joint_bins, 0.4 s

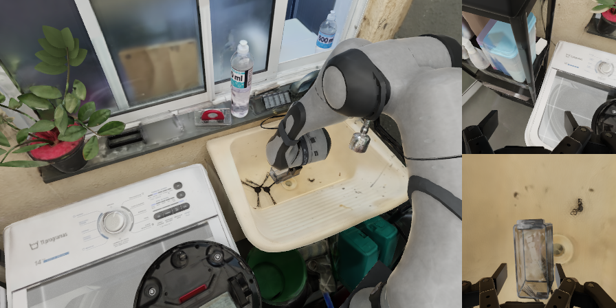R joints -24 50 -3 -120 3 176 79, 501 -590 64, 9 -8 -99, -95 30 -10, 69. L joints 4 -64 6 -160 1 127 7, 355 379 613, 52 -1 -86, -1 -100 1, 88. Camera 148 0 994, 46 -40 -79, -66 -75 0

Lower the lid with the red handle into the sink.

191 72 82 91 126 104 164 128 128 128 128 128 128 128 128 255
